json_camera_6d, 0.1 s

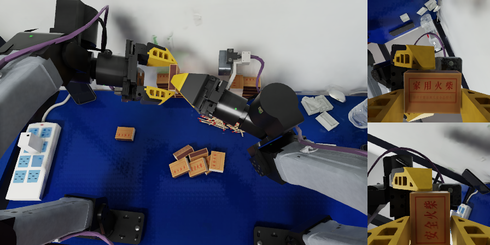R -8 -77 455, -88 -46 13, 12 5 99, 35. L -27 -85 450, 96 8 26, 7 -100 5, 49. Camera 619, -7 -46 -89
{"right": {"position": [-0.008, -0.077, 0.455], "rotation": [0.457, -0.889, -0.015, 0.123, 0.047, 0.991], "gripper": 0.035}, "left": {"position": [-0.027, -0.085, 0.450], "rotation": [-0.262, 0.035, 0.964, 0.069, -0.996, 0.055], "gripper": 0.049}}

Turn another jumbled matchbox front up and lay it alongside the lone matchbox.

{"right": {"position": [-0.008, -0.078, 0.454], "rotation": [0.458, -0.889, -0.007, 0.123, 0.056, 0.991], "gripper": 0.064}, "left": {"position": [-0.027, -0.086, 0.451], "rotation": [-0.263, 0.026, 0.964, 0.068, -0.997, 0.045], "gripper": 0.041}}
